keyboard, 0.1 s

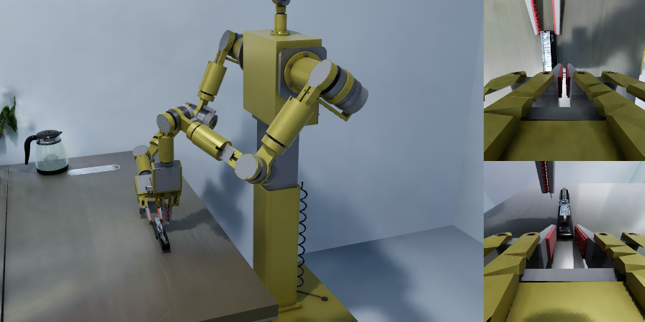R -302 855 1755, 27 40 -87, -96 0 -29, 28. L -248 808 1682, -5 98 19, 96 0 28, 4. Base. Camera 872, 0 34 94, 100 0 0

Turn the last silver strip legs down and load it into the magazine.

R> x12 L> d4 f1 w1 x4
